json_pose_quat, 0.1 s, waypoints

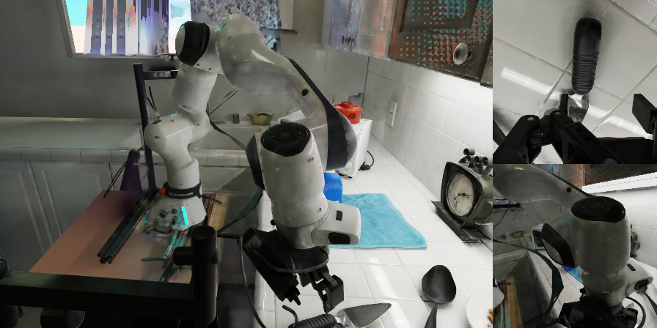R 374 -523 281, 24 13 -96, -49 87 0, 67. Camera 254 -977 741, -3 92 -39, 100 3 0
{"arm": {"position": [0.374, -0.523, 0.281], "rotation": [0.134, -0.252, 0.958, 0.034], "gripper": 0.067}}

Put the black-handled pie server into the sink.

{"arm": {"position": [0.367, -0.540, 0.266], "rotation": [0.126, -0.248, 0.960, 0.035], "gripper": 0.066}}
